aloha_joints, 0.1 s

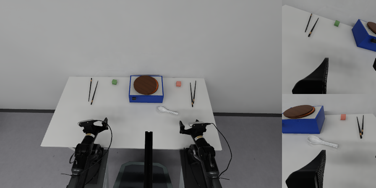R joints 3 1 2 9 26 -6, 167 -274 132, 90 13 -42, 11 -99 -7, 100. L joints -2 5 -2 -1 27 -16, 169 284 142, 89 -9 -45, 4 -96 27, 91. Camera -194 15 988, 55 1 -83, 1 -100 -1
[-0.041, 0.091, -0.028, -0.025, 0.465, -0.279, 0.91, 0.056, 0.013, 0.037, 0.155, 0.455, -0.096, 1.00]

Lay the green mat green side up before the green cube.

[-0.073, 0.351, -0.139, -0.023, 0.464, -0.268, 0.90, 0.056, 0.013, 0.037, 0.155, 0.455, -0.096, 1.00]
